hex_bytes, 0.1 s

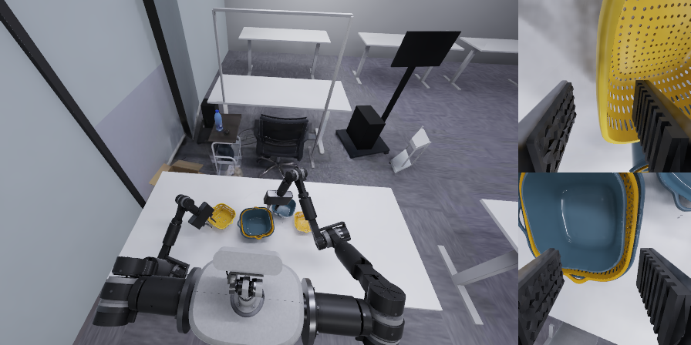R 95 1046 648, -25 97 -3, 96 25 15, 44. L -272 1194 624, 46 89 -2, 55 -26 79, 33. Camera 1270, 1 75 66, 100 -2 0

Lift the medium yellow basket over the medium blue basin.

80080080080080080074080780181C7FB8037F8D31
